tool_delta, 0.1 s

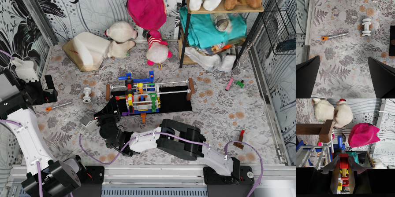R -178 802 440, -28 0 96, -2 -100 -1, 15. L -429 710 425, -7 64 76, 100 0 9, 89. Camera 963, -3 87 49, 100 3 0

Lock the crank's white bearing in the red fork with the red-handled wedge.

R487500496499499503485 L500500500500500500501
